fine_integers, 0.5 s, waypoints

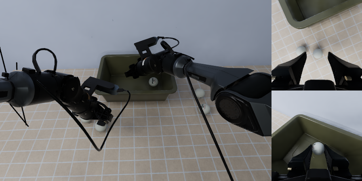R 559 34 73, 63 37 -68, 51 -86 1, 38. L 330 158 70, 32 -13 -94, -40 -92 0, 65. Camera 15 23 519, 69 2 -72, 0 -100 -2
55940,3420,7325,-26071,-7288,-11428,3848,32973,15764,6974,29673,-6161,5251,6475

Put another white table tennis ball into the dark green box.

57387,5355,5646,-25698,-7324,-11813,3412,32988,15815,6960,29719,-6097,5201,6552
